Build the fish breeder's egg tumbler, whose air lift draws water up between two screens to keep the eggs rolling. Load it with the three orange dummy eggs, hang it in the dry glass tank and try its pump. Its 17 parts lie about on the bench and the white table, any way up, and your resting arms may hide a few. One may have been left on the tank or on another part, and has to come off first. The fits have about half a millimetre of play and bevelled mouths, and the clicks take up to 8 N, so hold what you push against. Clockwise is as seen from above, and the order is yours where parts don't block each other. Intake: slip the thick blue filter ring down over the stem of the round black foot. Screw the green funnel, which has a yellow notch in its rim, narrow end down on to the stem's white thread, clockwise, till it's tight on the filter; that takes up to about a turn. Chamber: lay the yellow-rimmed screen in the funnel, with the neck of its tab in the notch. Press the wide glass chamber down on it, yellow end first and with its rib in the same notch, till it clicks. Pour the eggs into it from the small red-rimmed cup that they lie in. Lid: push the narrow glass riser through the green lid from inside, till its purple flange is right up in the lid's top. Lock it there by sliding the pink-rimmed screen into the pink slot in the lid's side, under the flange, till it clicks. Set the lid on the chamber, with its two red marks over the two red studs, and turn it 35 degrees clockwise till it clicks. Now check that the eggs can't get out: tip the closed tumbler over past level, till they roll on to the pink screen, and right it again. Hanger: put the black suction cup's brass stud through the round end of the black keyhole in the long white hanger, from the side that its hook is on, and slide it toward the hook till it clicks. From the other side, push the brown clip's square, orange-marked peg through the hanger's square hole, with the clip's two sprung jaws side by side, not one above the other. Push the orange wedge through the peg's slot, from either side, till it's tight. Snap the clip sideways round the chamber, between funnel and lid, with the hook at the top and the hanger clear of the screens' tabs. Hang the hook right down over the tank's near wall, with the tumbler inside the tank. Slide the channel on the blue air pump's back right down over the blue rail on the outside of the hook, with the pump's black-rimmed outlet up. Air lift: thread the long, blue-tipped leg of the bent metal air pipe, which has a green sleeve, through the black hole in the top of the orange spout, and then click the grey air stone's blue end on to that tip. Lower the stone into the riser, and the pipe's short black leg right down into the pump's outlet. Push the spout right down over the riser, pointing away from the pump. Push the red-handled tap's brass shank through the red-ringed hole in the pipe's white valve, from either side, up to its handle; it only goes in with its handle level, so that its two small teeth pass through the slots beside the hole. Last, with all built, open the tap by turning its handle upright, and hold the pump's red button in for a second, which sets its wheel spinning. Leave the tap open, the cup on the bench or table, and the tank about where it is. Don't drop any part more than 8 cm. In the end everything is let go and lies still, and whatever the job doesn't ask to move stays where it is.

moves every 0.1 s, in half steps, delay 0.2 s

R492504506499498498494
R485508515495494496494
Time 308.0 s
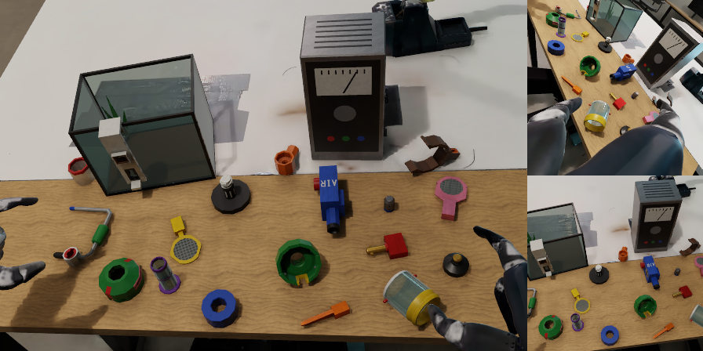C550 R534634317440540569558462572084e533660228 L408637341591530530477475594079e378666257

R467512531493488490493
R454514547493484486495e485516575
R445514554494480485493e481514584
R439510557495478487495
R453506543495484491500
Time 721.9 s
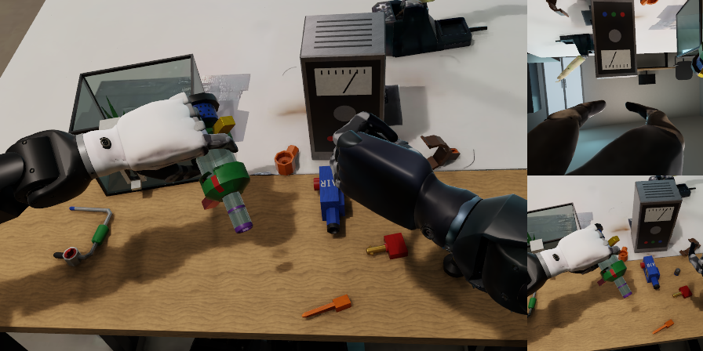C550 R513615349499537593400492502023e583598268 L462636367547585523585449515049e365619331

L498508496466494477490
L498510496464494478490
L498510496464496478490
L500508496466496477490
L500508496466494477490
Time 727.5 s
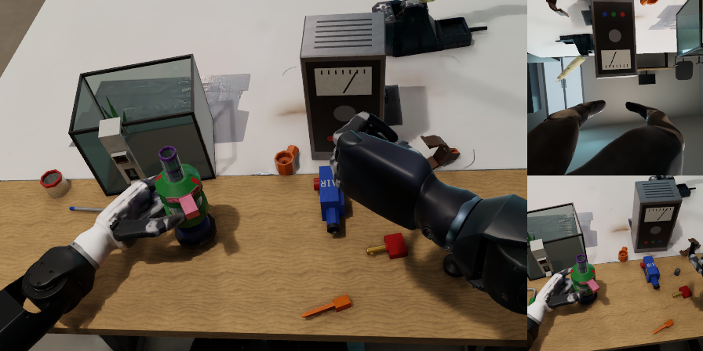C550 R513615349499537593400492502023e583598268 L448655365597479492508501600049e370656295

hold
hold
hold
hold
hold
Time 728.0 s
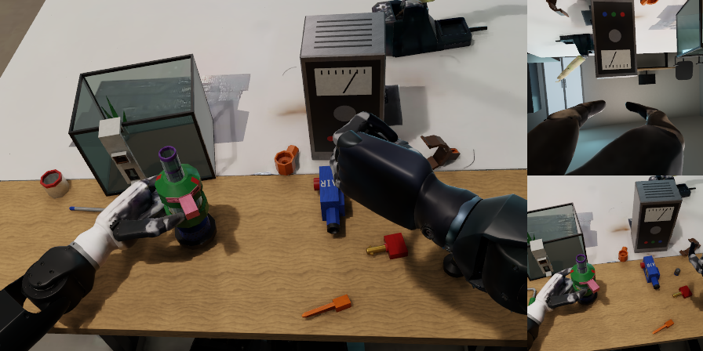C550 R513615349499537593400492502023e583598268 L448655365597479492508501600049e370656295

L500504500
L500508500
L502512499499502498490
L504516498
L504516498499502498490
L502512499
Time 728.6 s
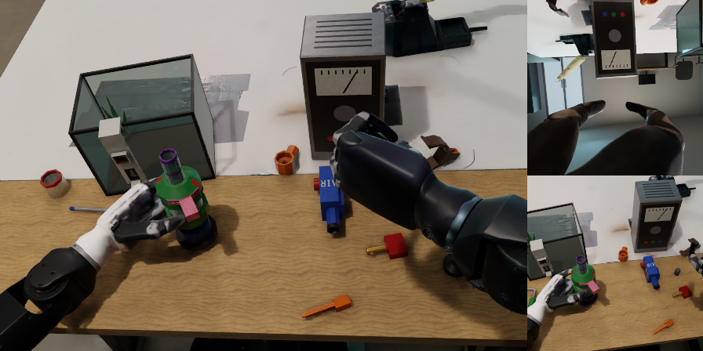C550 R513615349499537593400492502023e583598268 L448657364597478491509501600049e371657294

L503510501
L503512501502502499490
L503510501e513508495
L503508501e511508494
L500508500
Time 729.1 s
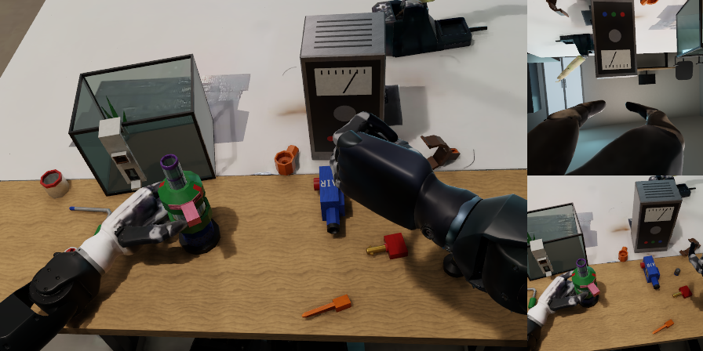C550 R513615349499537593400492502023e583598268 L449659364596476489511499599049e372658294

L499508498
L499508498
L499508498
L499508498
L500506500
L500504500
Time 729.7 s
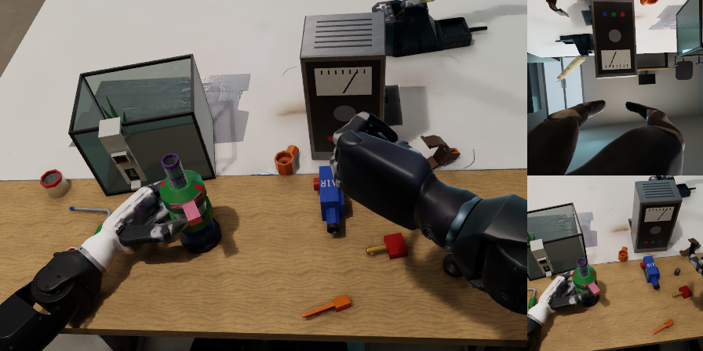C550 R513615349499537593400492502023e583598268 L449659365597476489511499599049e373658294

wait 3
L500502500498500501517
L500502500498500501517
L500502500500500500513
L498502501500498500505
hold
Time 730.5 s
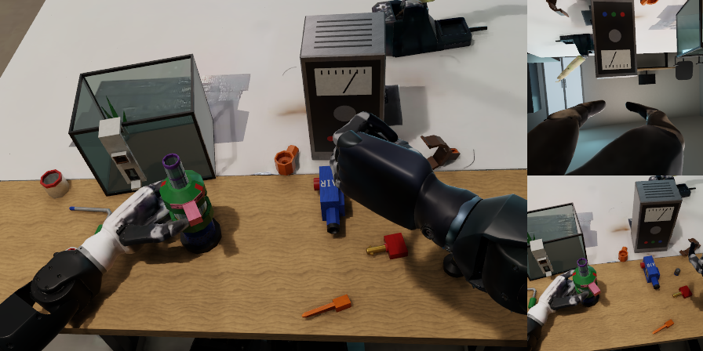C550 R513615349499537593400492502023e583598268 L449659365597476489511499599056e373658294

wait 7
L492498502
L485496501
L470488502
L456478507
L458456506
L468436503
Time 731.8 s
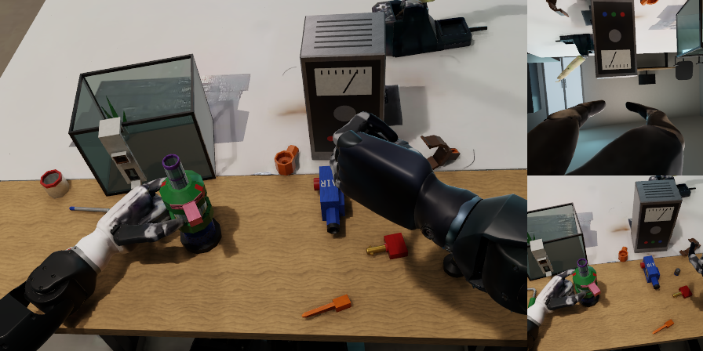C550 R513615349499537593400492502023e583598268 L445657365597476490510499600056e370657294

L482412500e470482507
L490400503e476480515
L496398500
L498402501
L499424503
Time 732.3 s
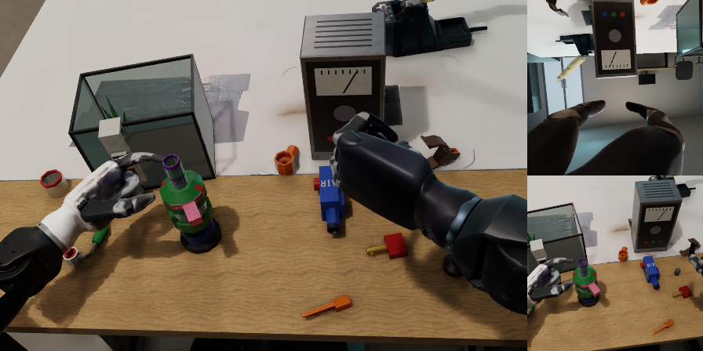C550 R513615349499537593400492502023e583598268 L441639365597476491510501600056e364653295

L498446501
L498472501
L500486500e488486511
L501494502e491488509
L500494500
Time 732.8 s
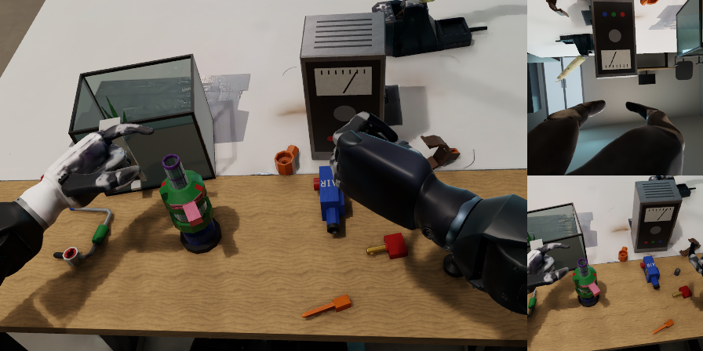C550 R513615349499537593400492502023e583598268 L440628365597476491509500600056e361650298

L500494500
L499494503
L501496502
hold
hold
